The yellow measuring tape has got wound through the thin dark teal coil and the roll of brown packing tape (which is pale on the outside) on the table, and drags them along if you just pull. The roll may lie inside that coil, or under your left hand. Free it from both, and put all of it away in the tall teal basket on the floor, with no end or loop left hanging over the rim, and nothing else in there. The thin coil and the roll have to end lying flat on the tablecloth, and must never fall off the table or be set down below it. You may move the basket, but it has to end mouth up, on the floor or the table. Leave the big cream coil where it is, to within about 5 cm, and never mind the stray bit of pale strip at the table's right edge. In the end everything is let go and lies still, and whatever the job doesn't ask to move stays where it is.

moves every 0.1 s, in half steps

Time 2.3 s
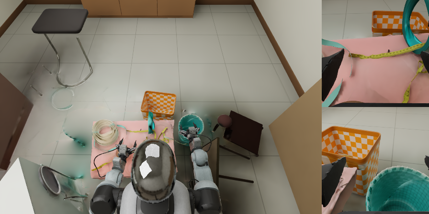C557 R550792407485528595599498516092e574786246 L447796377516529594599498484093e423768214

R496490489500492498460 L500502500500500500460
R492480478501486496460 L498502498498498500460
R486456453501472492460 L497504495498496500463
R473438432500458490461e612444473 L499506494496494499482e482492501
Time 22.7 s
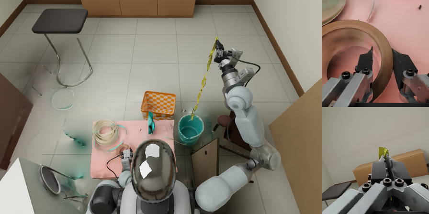C557 R567625425482483597592533523003e627710315 L443816366486555582598498517022e408769224

L499508496e489496506
L499508494e512500492
L499508494e489498504
L497508495e512500490
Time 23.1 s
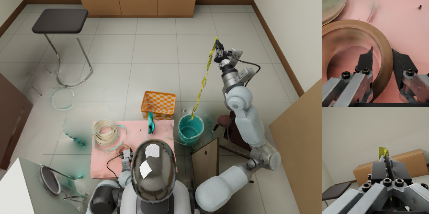C557 R567625425482483597592533523003e627710315 L443816366486555583598498518022e407768224

L499508496e491498506
L499508496e512502492
L499508496e489498506
L499506496e512500490
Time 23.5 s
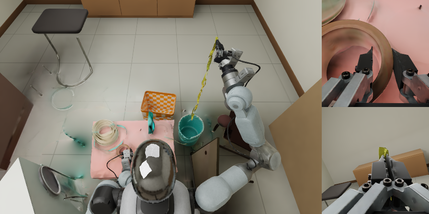C557 R567625425482483597592533523003e627710315 L443816366486555582598498518022e407768225

L499508494e491498505
L497506493e512500490
L499508496e489498506
L499506496e512502492
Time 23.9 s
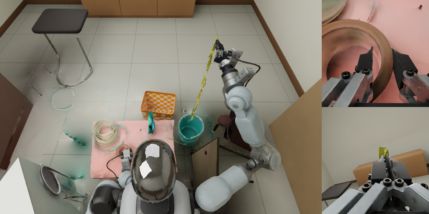C557 R567625425482483597592533523003e627710315 L443816366486555582598498518022e407768224

L501506496e491498506
L499506496e514502490
L501506496e491498505
L499506496e512502492
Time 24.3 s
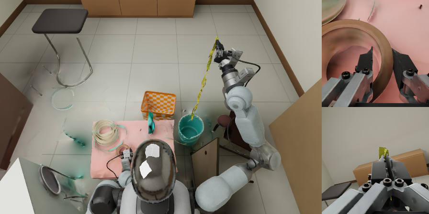C557 R567625425482483597592533523003e627710315 L443817366486555582598498518022e407768224

L501506496e489498506
L499506496e512502492
L501506496e491498506
L499506496e514502492
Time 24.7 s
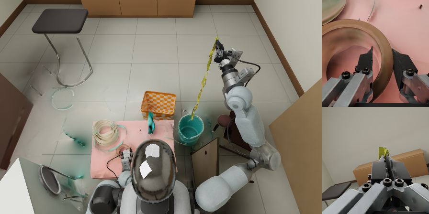C557 R567625425482483597592533523003e627710315 L443817366486555582598498518022e407768224

L501506496e491498506
L499506496e514502492
L501506496e491498506
L498506498e514502492
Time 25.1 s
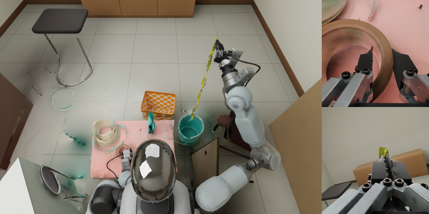C557 R567625425482483597592533523003e627710315 L443817365486555582598498518022e407768224

L500506498e491498506
L499506496e512502492
L501506496e489498506
L499506496e512502492
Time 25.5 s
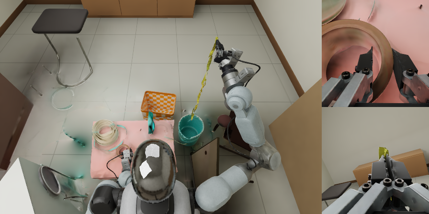C557 R567625425482483597592533523003e627710315 L443817366486555582598498518022e407768224

L501506496e491498506
L499506496e514502492
L501506496e491498506
L499506496e514502492
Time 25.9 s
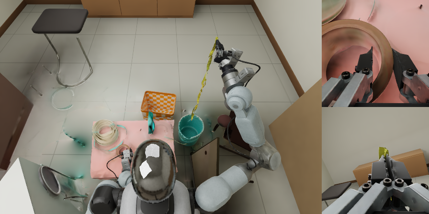C557 R567625425482483597592533523003e627710315 L443817366486555582598498518022e407768224

L501506496e491498506
L499506496e514502492
L501506496e491498506
L498506498e514502492
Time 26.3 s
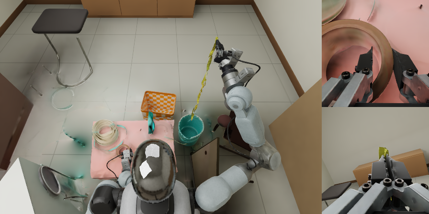C557 R567625425482483597592533523003e627710315 L443817366486555582598498518022e407768224

L500506498e491498506
L499506496e512502492
L501506496e489498506
L499506496e512502492
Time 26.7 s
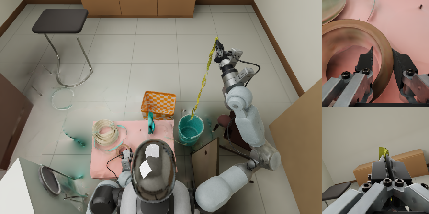C557 R567625425482483597592533523003e627710315 L443817366486555582598498518022e407768224

L501506496e491498506
L499506496e514502492
L501506496e491498506
L499506496e514502492
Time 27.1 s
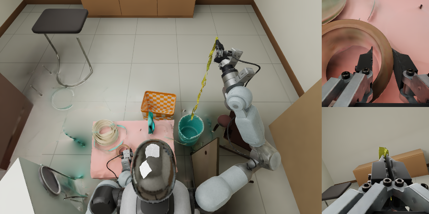C557 R567625425482483597592533523003e627710315 L443817366486555582598498518022e407768224

L501506496e491498506
L501506496e514502492
L501506496e491498506
L501506496e512502492
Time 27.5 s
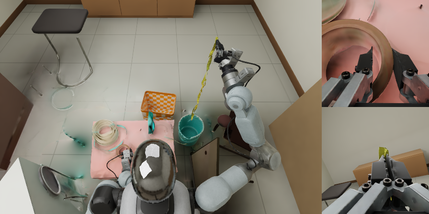C557 R567625425482483597592533523003e627710315 L443817366486555582598498518022e407768224

L501506496e491498506
L499506496e514502492
L501506496e491498506
L500506498
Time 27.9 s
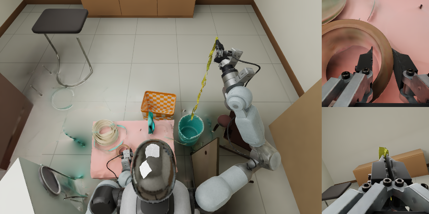C557 R567625425482483597592533523003e627710315 L443817365486555582598498518022e407768224

L500506498
L501506496
L501506496
L501506496
L501506496
L500506498
L500506498
L501506496
L501506496
L501506496
L501506496
L500506498
L500496498500494490525
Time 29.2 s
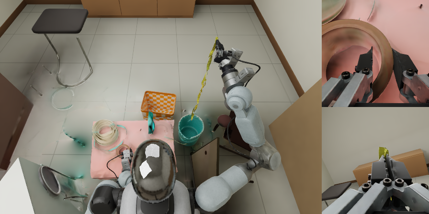C557 R567625425482483597592533523003e627710315 L443817365486555582598498518022e406768225

L501488496502488480526
L501466504505482472522
L497440516508476467509
L495426538511472461500
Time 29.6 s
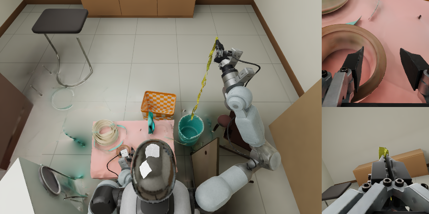C557 R567625425482483597592533523003e627710315 L443813366487558580592477531045e414771223

L496424554513470460500
L495446542510482477500
L495472517505494493500e506510511
L493488505e491500505
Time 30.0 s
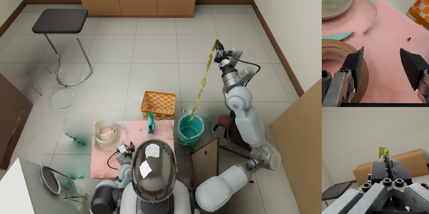C557 R567625425482483597592533523003e627710315 L443807371487557581584463540046e421776225

L495486505
L497486506
L497486506
L497490504
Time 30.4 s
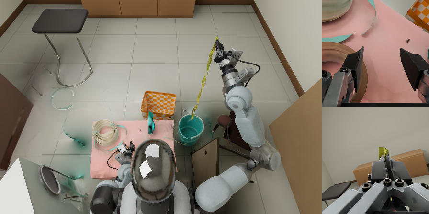C557 R567625425482483597592533523003e627710315 L443805371487556581584463539046e421776225

L498494502
hold
hold
hold
R500518500 L503494515503500494505
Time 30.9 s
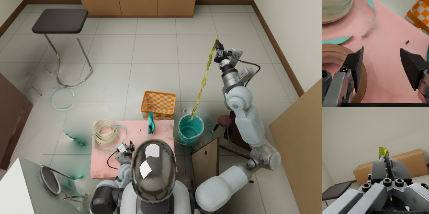C557 R567625425482482597591533523003e627711314 L443805372487556582584462539046e421776226

R500536502498500502498 L505490527506498487505
R500580502493502503498 L511478561513496474500
R498608502491502505498 L517470586517496462500e501532563
R496634501489502504498 L516462602518496456500e494536578
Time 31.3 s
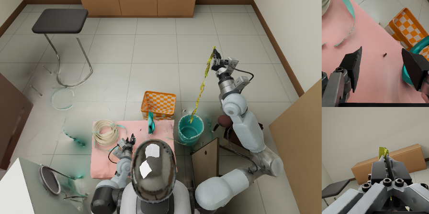C557 R567638426483485597591536521003e630715308 L447800383496550586574444537050e423780232

R494636501489500504498 L516462602516498454500
R494640501489500504498 L518464593506506452500
R496640501489502504498 L516470580499512451500e483520584
R494644501487502502498 L510464579499514451500e470512586
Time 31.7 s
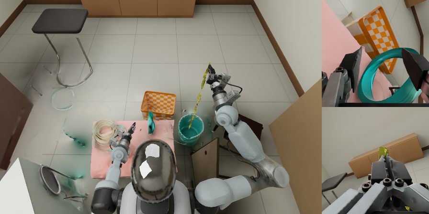C557 R567667426485491599589542517003e635720294 L453791403520543588547417530050e423787250

R494644501487500502498 L513468577498516453500
R496642501489500504498e507520459 L520474569498516453500
R498644502487502504498e502524466 L526482558496514453500
R496640499485502505498 L538496537483518456500e464492567
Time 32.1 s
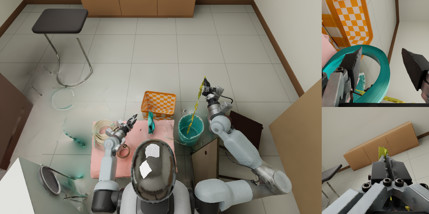C557 R567691426486497599588545513003e636723287 L459785414541534584522406527050e423789264

R496636499481504507498 L547504523474524463500e444482573
R498636500470506507498 L549512509473526471500
R496632499464508508498 L555516498475526471500
R494626499462510509498 L545518496478520476500
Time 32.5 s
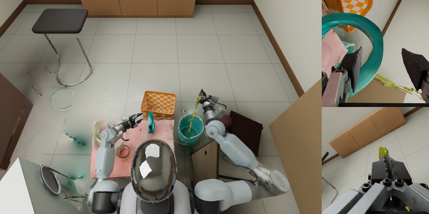C557 R567721427492519598586551498003e635727287 L472786416566534567503410543050e415786277

R494628499462510509498e479550527 L535516498483516481500e478488535
R496624499462510509498e477552528 L527512499488512488500e475486524
R500624500462510509498 L514512499491508494500
R502622502462510509498 L509506497
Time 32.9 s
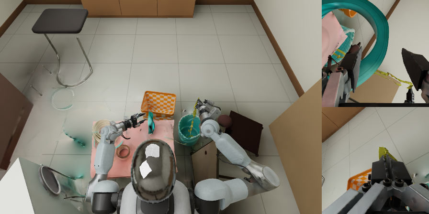C557 R567746426496544590582553477003e631735293 L477787415573533560499413549050e413784282

R502626502462510509498 L502504498
R502624502462510507498
R502626502462510507498e461552536
R500624502462512509498e457552537
